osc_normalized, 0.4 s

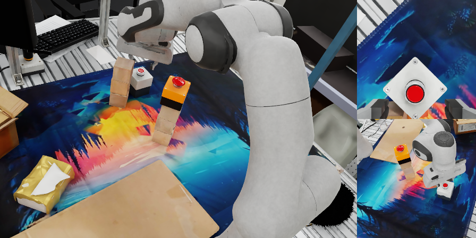R 691 -101 132, 0 -1 -100, -67 -75 1, 59. Camera -73 446 789, 50 -54 -68, -55 -80 23

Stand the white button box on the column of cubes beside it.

[0.000, -0.002, -0.001, 0.000, 0.000, 0.000, -0.49]
